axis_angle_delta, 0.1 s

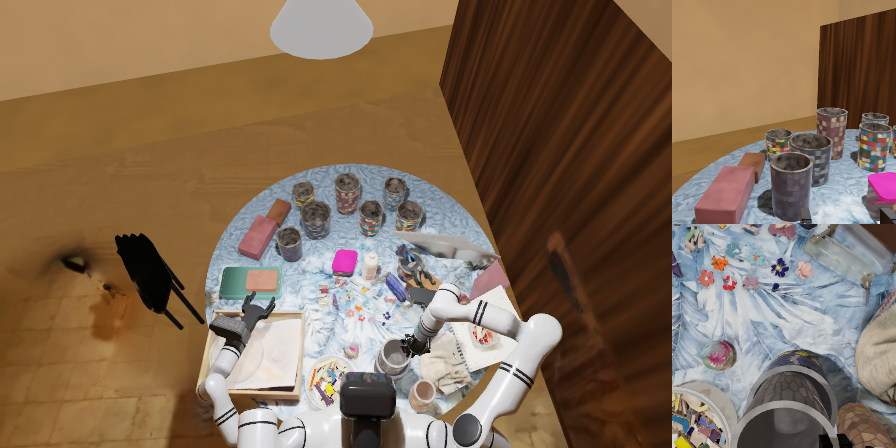R 257 -153 218, -11 14 -98, -12 -98 -12, 8. L 423 317 235, 92 -27 -28, -28 -96 1, 62. Camera -96 50 1432, 56 2 -83, 2 -100 -1

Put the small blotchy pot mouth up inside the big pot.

right position: 0.3 -0.2 0.0; rotation: -0.06 0.05 1.00 9.1; gripper: 0.0
